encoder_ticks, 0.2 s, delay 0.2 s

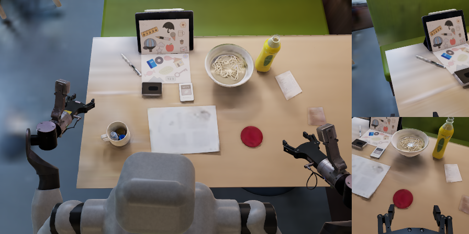R joints -52 30 78 -127 32 46 68, 262 -431 260, 75 31 -58, 38 -92 0, 71. L joints 10 29 -17 -116 -16 54 -28, 464 325 127, 78 -23 -58, -28 -96 0, 71. Camera -49 -28 1262, 36 -1 -93, 0 -100 1
1460,2393,2940,600,2408,2574,2820,71,2157,2374,1855,729,1869,2664,1732,71

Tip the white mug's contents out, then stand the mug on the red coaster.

1460,2393,2940,600,2408,2574,2820,71,2184,2439,1843,744,1852,2632,1652,55
